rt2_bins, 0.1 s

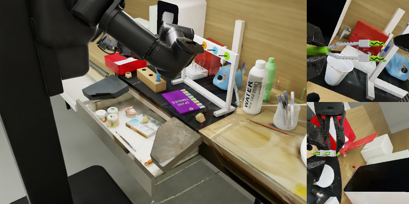R 448 69 207, 35 81 -48, 83 -50 -24, 28. L 479 182 120, 88 -28 -37, -46 -39 -80, 18. Camera -380 -1075 737, 49 70 -52, 81 -58 -1

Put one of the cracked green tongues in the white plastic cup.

0 129 130 127 128 128 128 220 128 128 128 128 128 128 255
